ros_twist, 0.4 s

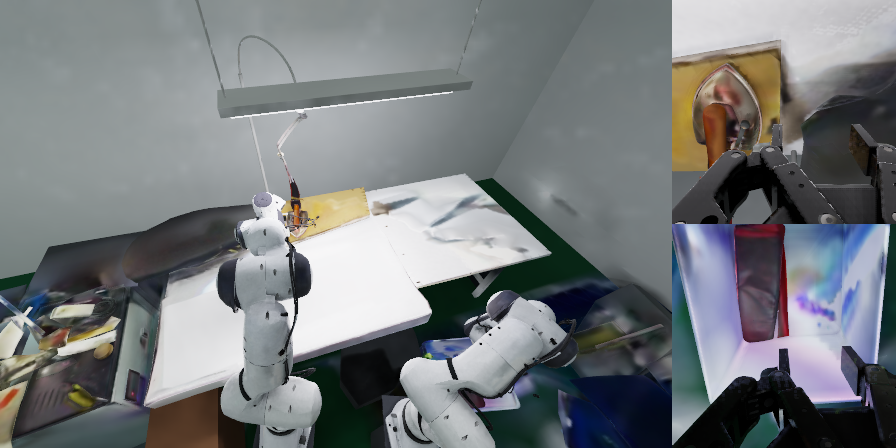R 296 -654 554, 0 -2 -100, 100 9 0, 45. L 713 391 970, 42 14 -90, -30 95 0, 55. Camera -110 62 1908, 67 2 -74, 4 -100 2

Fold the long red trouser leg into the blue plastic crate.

right_twist: {linear: {x: -0.002, y: 0.016, z: 0.175}, angular: {x: 0.00, y: 0.00, z: 0.00}}
right_gripper: {position: 0.045}
left_twist: {linear: {x: 0.000, y: 0.000, z: 0.000}, angular: {x: 0.00, y: 0.00, z: 0.00}}
left_gripper: {position: 0.055}
